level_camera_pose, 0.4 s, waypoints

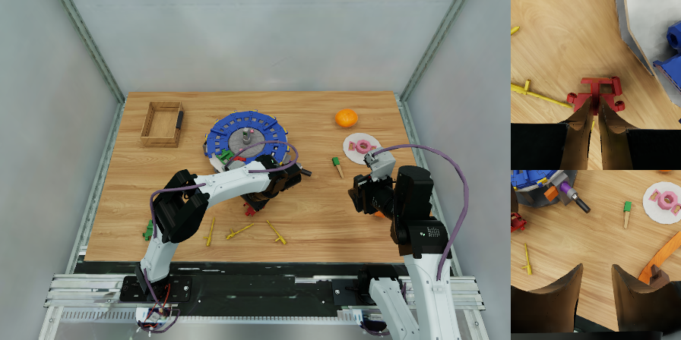R 254 723 356, -32 54 78, 92 -1 38, 36. L -27 890 396, -40 87 30, 62 1 79, 7. Camera 941, -2 86 50, 100 2 0
R564681339468554578592499538036 L493722349460587530562501579007

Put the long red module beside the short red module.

L486704338480593531579497561000
